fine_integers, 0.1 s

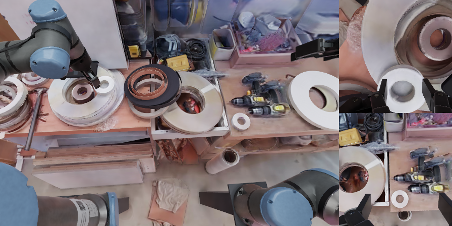R 377 -406 411, 46 0 -89, -2 -100 -1, 87. L 499 271 160, 0 0 -100, 76 65 -1, 48. Camera 73 3 762, 41 -6 -91, -7 -100 3
37706,-40567,41095,-30499,323,-7457,8734,49888,27065,16029,-13178,-28492,91,4845

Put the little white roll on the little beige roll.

37706,-40568,41097,-30499,323,-7458,8739,49608,22760,16031,-13155,-28501,92,4850
